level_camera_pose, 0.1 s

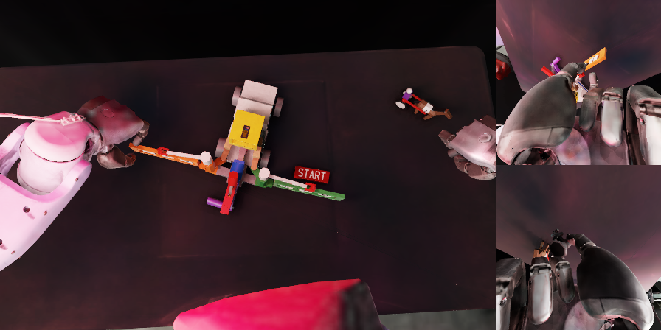R 431 877 210, 14 98 15, 34 9 -94, 14, tips -48 -78 196, -45 -100 196, -28 -75 101, -8 -76 93, 11 -84 84. L -215 797 197, -1 99 -12, 22 12 97, 17, tips -45 82 193, -44 106 191, -28 79 97, -7 80 91, 12 87 82. Camera 946, 0 98 20, 100 0 0
R608719303514598515534509406014t500500500i500500500m500500500r500500500l500500500 L446699299499599488522512597017t500500500i500500500m500500500r500500500l500500500

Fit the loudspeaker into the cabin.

R605718302511598515533511406000 L447699299502599484522515596018t500501500
